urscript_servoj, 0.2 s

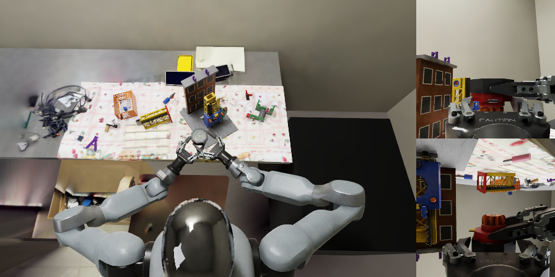R joints -2 35 -70 110 -125 -28 -18, 497 11 174, 67 74 2, -74 67 1, 83. L joints 27 -40 49 -100 -40 -39 -18, 498 12 158, 72 -65 23, -67 -74 -1, 65. Camera -1 -19 1221, 43 -1 -90, -2 -100 0
servoj([-0.0370, 0.6026, -1.2161, 1.9254, -2.1746, -0.4823, -0.3118]) # right
rq_move(46) # right
servoj([0.4721, -0.7021, 0.8514, -1.7450, -0.6959, -0.6839, -0.3099]) # left
rq_move(91) # left

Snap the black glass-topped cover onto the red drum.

rq_move(44) # right
servoj([0.4732, -0.6995, 0.8525, -1.7466, -0.6979, -0.6796, -0.3121]) # left
rq_move(196) # left
